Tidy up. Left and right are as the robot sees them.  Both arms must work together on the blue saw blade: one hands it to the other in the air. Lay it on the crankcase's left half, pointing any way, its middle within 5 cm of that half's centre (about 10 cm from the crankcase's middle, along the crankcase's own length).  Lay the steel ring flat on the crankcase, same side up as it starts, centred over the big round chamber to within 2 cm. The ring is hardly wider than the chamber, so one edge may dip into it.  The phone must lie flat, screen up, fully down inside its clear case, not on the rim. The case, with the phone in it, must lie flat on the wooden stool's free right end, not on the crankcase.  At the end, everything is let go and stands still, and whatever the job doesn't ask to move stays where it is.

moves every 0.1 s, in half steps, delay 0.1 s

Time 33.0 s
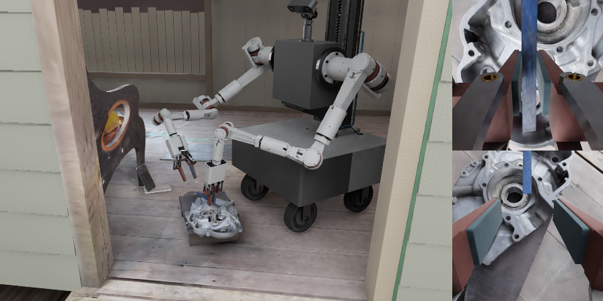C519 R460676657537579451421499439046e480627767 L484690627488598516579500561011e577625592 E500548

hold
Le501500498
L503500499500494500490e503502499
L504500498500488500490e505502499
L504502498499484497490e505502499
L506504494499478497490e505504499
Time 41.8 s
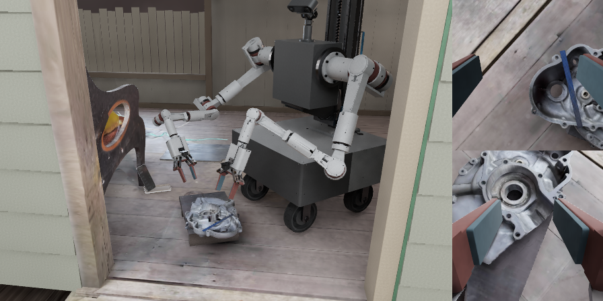C519 R460678659535580451419500441046e482629768 L497663589466591477443500582076e596629578 E500548

R488554544511520502500e547538518
R481562561514526504500e554542522
R476570576516530505500e563544527
R473578595519534504500e569544529
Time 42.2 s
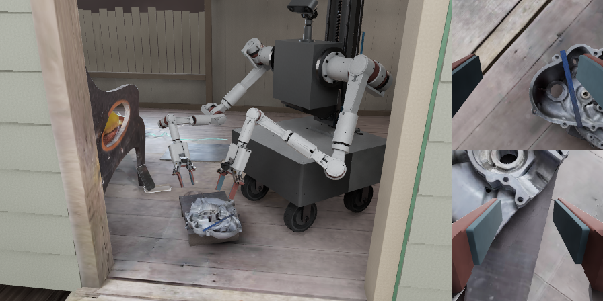C519 R455691670524586454410502456046e492637772 L497663589466591477443500582076e596629578 E500548

R469582616524538502500e573542529
R470588640527542502500e576538533
R474584656527544502500e577534535
R482580670530544501500e577530535
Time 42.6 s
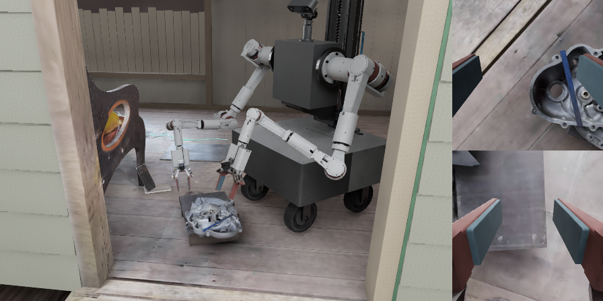C519 R447709698509594466401505486046e507646779 L497663589466591477443500582076e596629578 E500548

R491574678531542502500e573524533
R502564675530538501500e567518532
R509550663528534500500e557514529
R514536640523528500500e547508523
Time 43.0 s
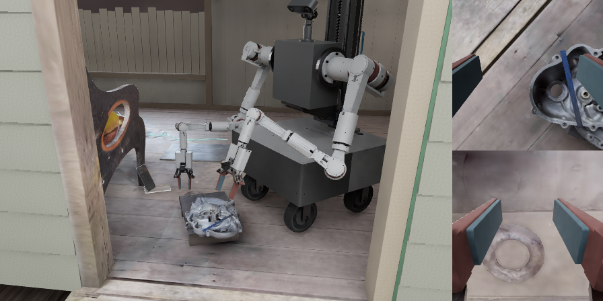C519 R445724736501599488402503518046e522651786 L497663589466591477443500582076e596629578 E500548

R516524604517520498500e534506517
R511514560510512499500e520502509
R504506521e510500503
hold
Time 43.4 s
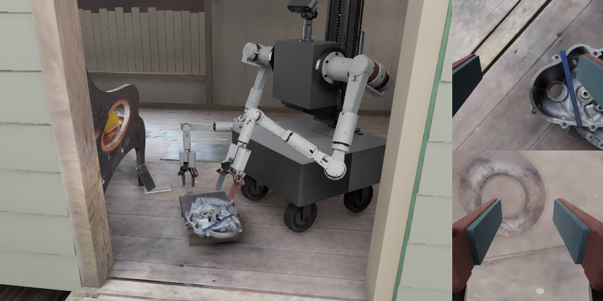C519 R448729755501600499405501531046e528653789 L497663589466591477443500582076e596629578 E500548

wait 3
R500502500
R499506502
R499508502
R499508502
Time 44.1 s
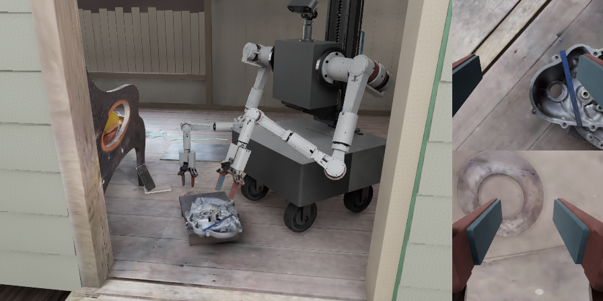C519 R447729755500600499405500531046e528653789 L497663589466591477443500582076e596629578 E500548

R500504500
R498504499
R497508501
R500508500
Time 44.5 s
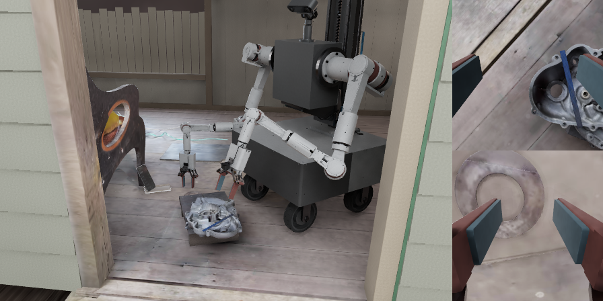C519 R447731755500600499405501531046e528653789 L497663589466591477443500582076e596629578 E500548

R499508502
R497506501
R498506499
R497506501
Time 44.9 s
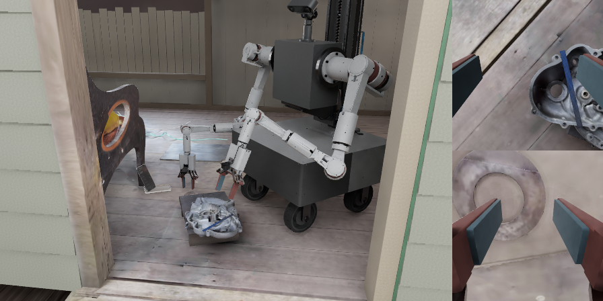C519 R447733755500600499405501531046e528653789 L497663589466591477443500582076e596629578 E500548

R499508502
R499508502
R500506500
R498506499
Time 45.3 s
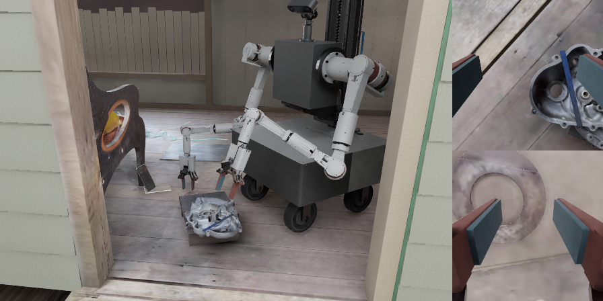C519 R447735755501600499405501531046e528653789 L497663589466591477443500582076e596629578 E500548

R497506501
R497506501
R499508502
R500506500
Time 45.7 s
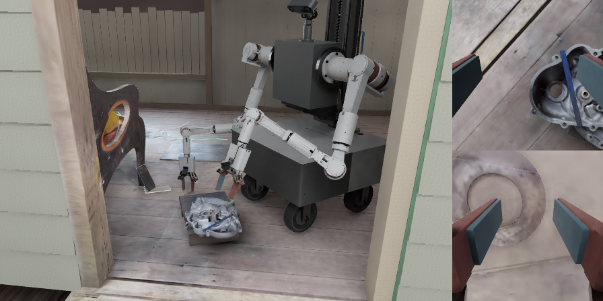C519 R447736755501600499405501531046e528653789 L497663589466591477443500582076e596629578 E500548

R500506500
R497508501
R497508501
R499506502
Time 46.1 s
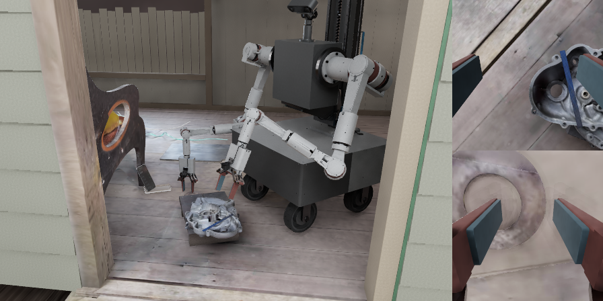C519 R447738755501600499405501531046e528653789 L497663589466591477443500582076e596629578 E500548

R499506502
R498506499
R498506499
R499508502
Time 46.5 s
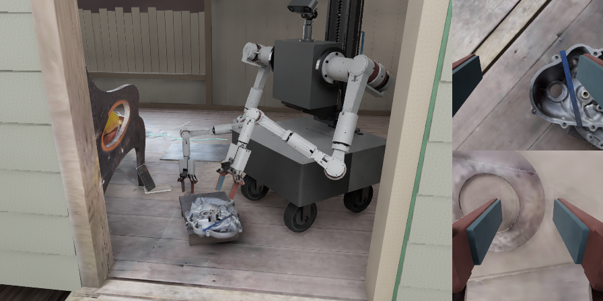C519 R446739756501600499405501531046e527653789 L497663589466591477443500582076e596629578 E500548

R497508501
R497506501
R500506500
R500506500
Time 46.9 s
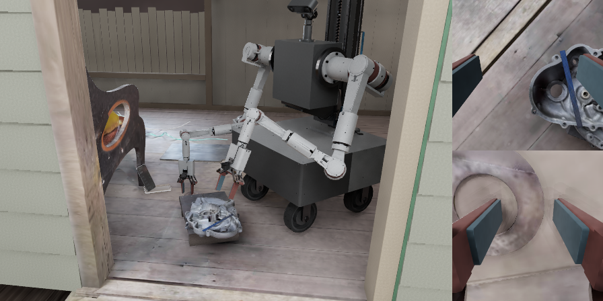C519 R446741756501600499405501531046e527653789 L497663589466591477443500582076e596629578 E500548

R500508500
R500508500
R500506500
R500504500
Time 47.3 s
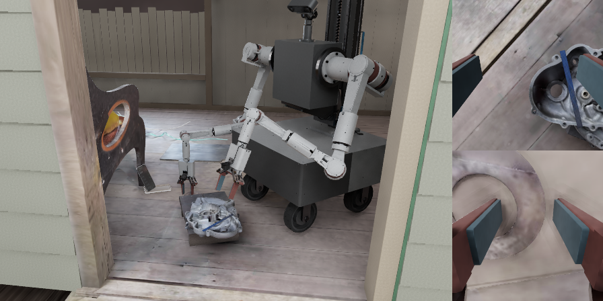C519 R446742756501600499405501531046e527653789 L497663589466591477443500582076e596629578 E500548

R500500500
R500500500
R500500500
R502498501
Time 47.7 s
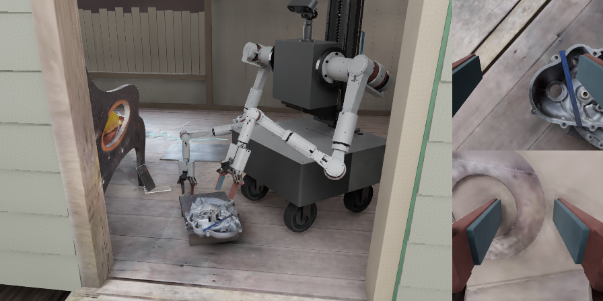C519 R446742756501600499405501532046e527652789 L496663589466591477443500582076e595629578 E500548

hold
hold
R500498500500502500492
R500500500500502500492
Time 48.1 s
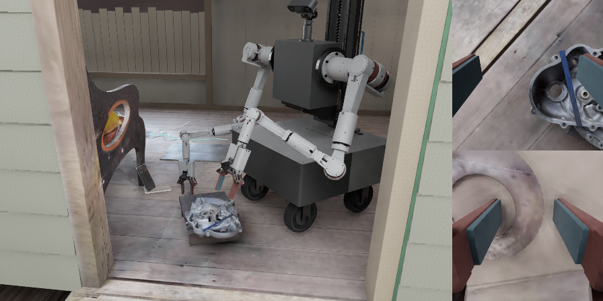C519 R446742756500600499405501531045e527652789 L496663589466591477443500582076e595629578 E500548

R500504500500500500487
R500502500500500500492
R500498500500500500488
R502498501500500500492
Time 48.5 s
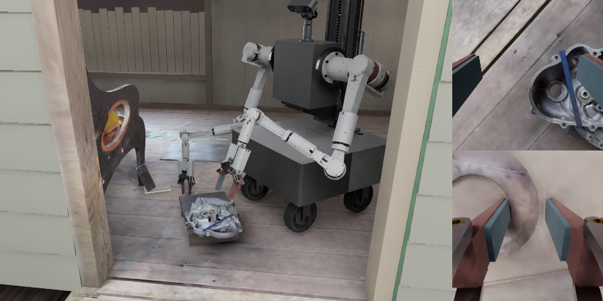C519 R444742756499600499405500532031e527652789 L496663589466591477443500582076e595629578 E500548

R500500500500500500482
R503500499500500500485
R502500501500500500486
R502500501501502498486
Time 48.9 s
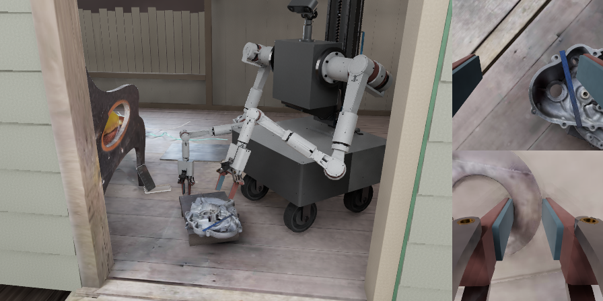C519 R444742756499600499405499531026e527652789 L496663589466591477443500582076e595629578 E500548

hold
hold
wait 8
R502472492500504500490
R505444487500506500490
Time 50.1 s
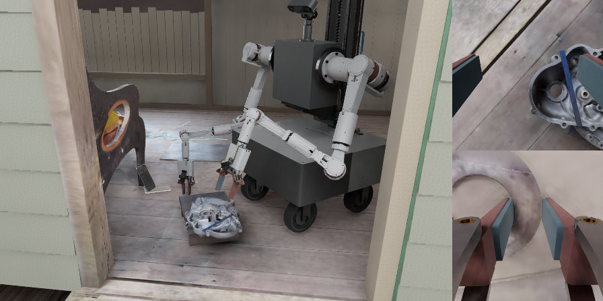C519 R446741756500600499405501533026e527652788 L496663589466591477443500582076e595629578 E500548

R512428468500516500490
R517418447500526500490
R516414440499528502490
R517414438499528502490
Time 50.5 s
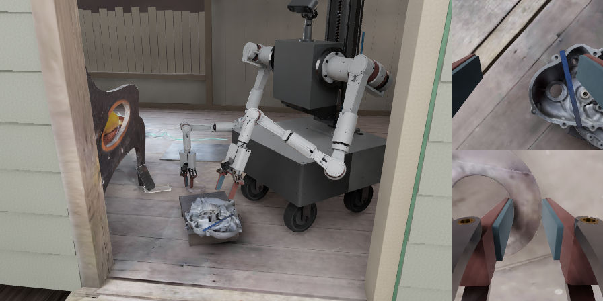C519 R450726749501600500411501546026e529652783 L496663589466591477443500582076e595629578 E500548

R517414438499526502490
R508450463499514502490e496496479 Le500500500
R509450464499514502490
R509462477500512500490
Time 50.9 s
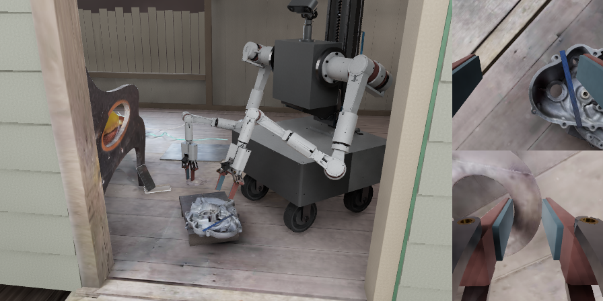C519 R453710739501600500420501560026e529651774 L497663589466591477443500582076e595629578 E500548

R500488488
hold
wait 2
R499498495e497498498
R496494484499504502490e492498498
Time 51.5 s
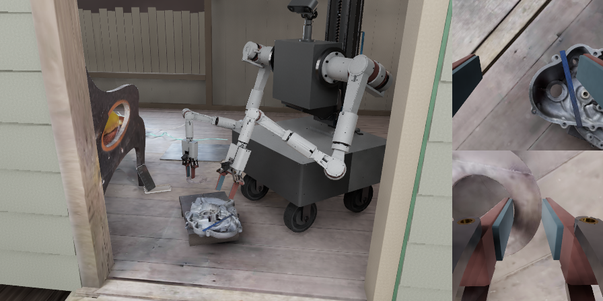C519 R453707736500600499422501562026e529650772 L497663589466591477443500582076e596629579 E500548

R493486468496506502490e487498499
R491480456495506504490e479496500
R489476443494508506490e474496501
R492472433493508505490e468494503
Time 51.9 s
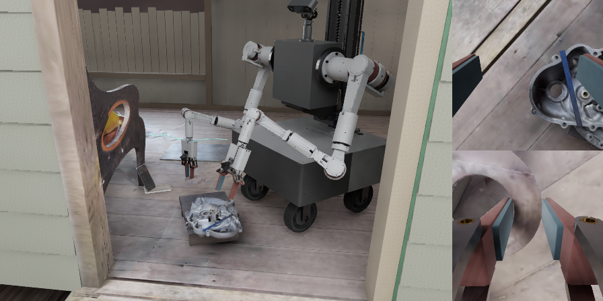C519 R452704728498600496425501566026e526650772 L497663589466591477443500582076e595629578 E500548

R494470430494510503490e464494502
R500470428494512503490e461492500
R505470427492514502490e459490504
R511472430495514501490e456490504
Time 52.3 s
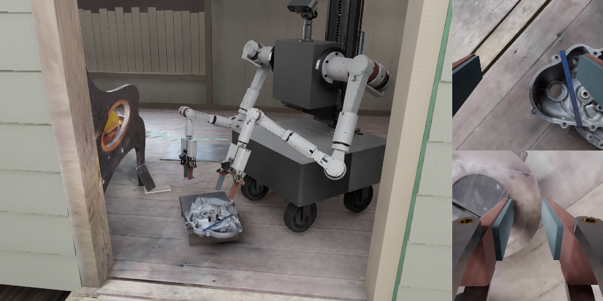C519 R452698712495599491432504573025e518649772 L497663589466591477443500582076e595629578 E500548

R514476436496514500490e454488503
R519482444497516498490e453486505
R523486453499518497490e453484505
R527492462502518497490e455484506
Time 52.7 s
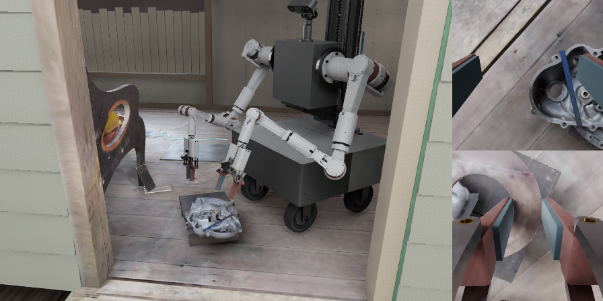C519 R457693699495599488443507582025e509646773 L497663589466591477443500582076e595629578 E500548

R525498473504518498490e454482508
R524502482504520498490e456482509
R522506490506520497490e458482508
R520508498507518495490e460480505
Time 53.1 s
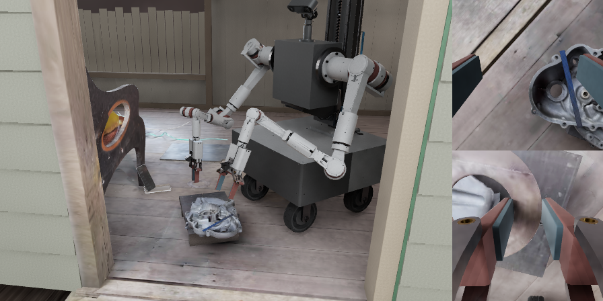C519 R463694693497600491457507590025e499643775 L497663589466591477443500582076e595629578 E500548

R517508503507518495490e464482507
R512510507508518498490e468484507
R511510509507514500490e475486507
R508508509505512499490e480488507
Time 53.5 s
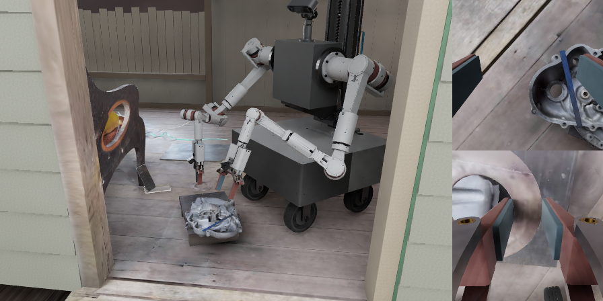C519 R467695693499600496469504595025e492639776 L497663589466591477443500582076e595629578 E500548

R505504507504508498490e485492505
R500502504503504499490e492494502
Re497498501
hold
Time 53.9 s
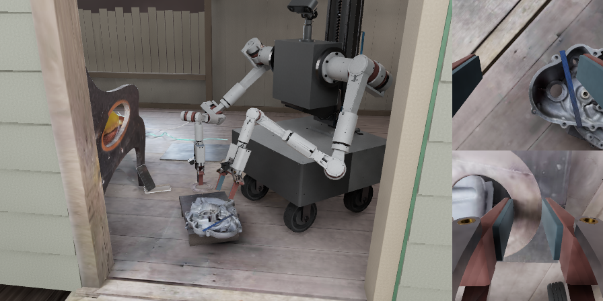C519 R468697695500600499475501597025e489637777 L497663589466591477443500582076e595629578 E500548

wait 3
R504500493500502500490e500498496
R510502476498510499490e498494480
R516502452499518497490e496488463
R526502432499522497490e494480443
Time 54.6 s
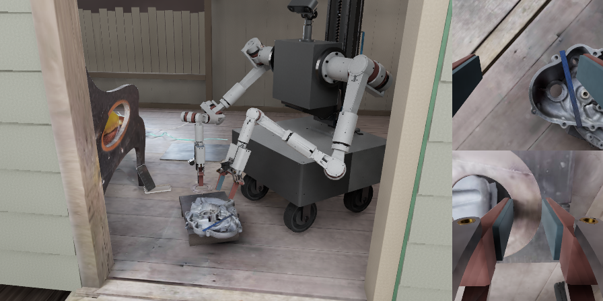C519 R469698692501600499482501598025e489636774 L496663589466591477443500582076e595629578 E500548

R532500417499528497490e495476432
R533500411501532498490e496470424
R533498411501534498490e497464422
R531496414502536501490e500462424
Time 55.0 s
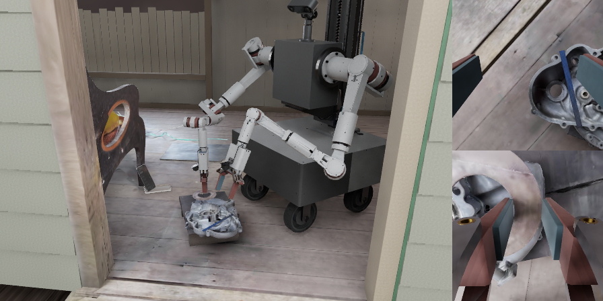C519 R476698674503600499506501600025e488631760 L496663589466591477443500582076e595629578 E500548

R527494421501534503490e504462426
R521494431501532503490e505464436
R516494445502528504490e504466445
R511494460501520503490e506474457
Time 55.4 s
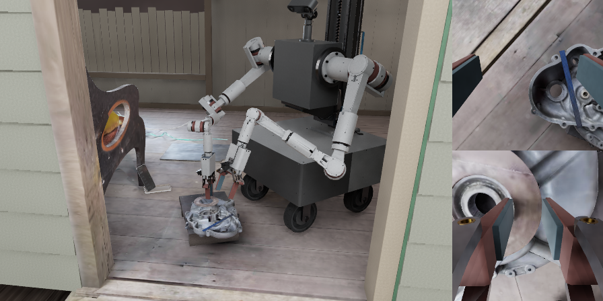C519 R482698658501600499533500595025e488624746 L496663589466591477443500582076e595629578 E500548

R504496477501510503490e504486477
R503498490e502492489
hold
hold
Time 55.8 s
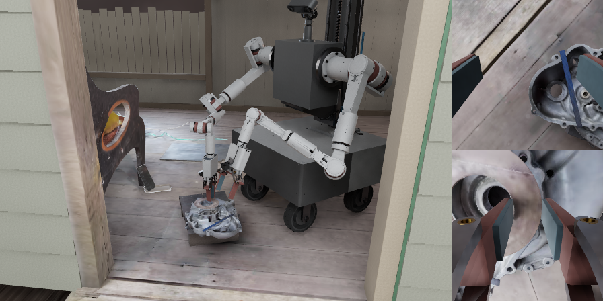C519 R483697654500600500539500592025e489620741 L497663589466591477443500582076e595629578 E500548

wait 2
R501504498
R503510499
R502510501
R502510501e523516500
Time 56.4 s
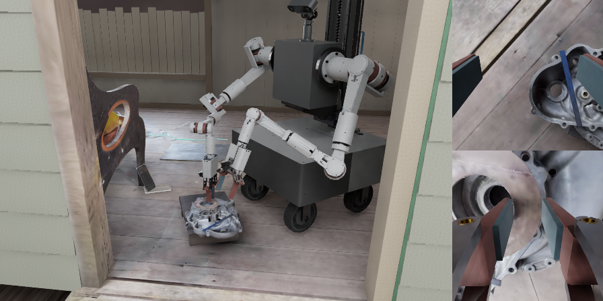C519 R483698653499600499539501592025e490621740 L497663589466591477443500582076e595629578 E500548

R503510499e527518497
R508508498
R504508500
R503508499
